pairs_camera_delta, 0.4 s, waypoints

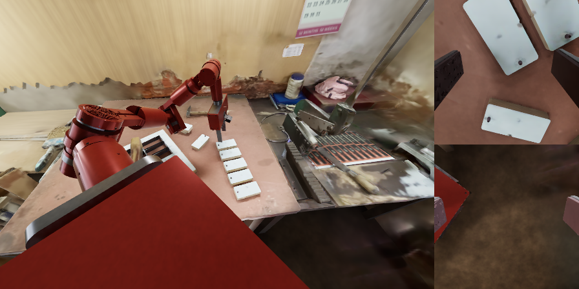R 505 377 221, 12 52 84, 99 3 -16, 94. L 23 -51 688, 12 69 71, -25 71 -66, 73. Base. Head 46 47. Camera 559, 1 -68 -74

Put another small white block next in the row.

R: position x=+0 y=-1 z=+0 rotation rx=-0.1 ry=+0.1 rz=+0.0 | L: position x=-30 y=-7 z=-7 rotation rx=-0.6 ry=+25.9 rz=+26.2 grip=+1 | base forward=+0 left=+0 turn_left=+0.1 | head pan=-0.1 tilt=-0.2
